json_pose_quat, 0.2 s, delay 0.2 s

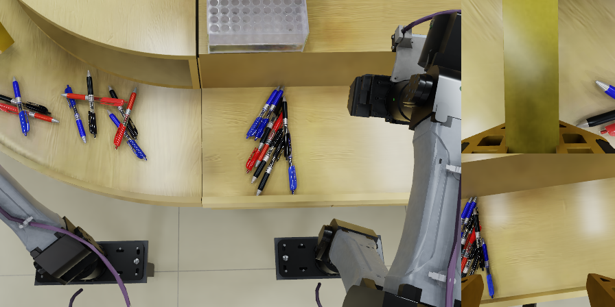R 237 -293 223, 42 -5 -90, -13 -99 0, 74. L 422 500 87, 31 -19 -93, -63 -77 -6, 19. Camera -41 -25 837, 30 -2 -95, -2 -100 1
{"right": {"position": [0.237, -0.293, 0.223], "rotation": [0.014, 0.974, -0.064, 0.218], "gripper": 0.074}, "left": {"position": [0.422, 0.500, 0.087], "rotation": [0.035, 0.923, -0.336, 0.182], "gripper": 0.019}}

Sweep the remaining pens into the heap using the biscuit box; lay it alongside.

{"right": {"gripper": 0.075}, "left": {"position": [0.418, 0.491, 0.061], "rotation": [0.077, 0.918, -0.335, 0.199], "gripper": 0.000}}
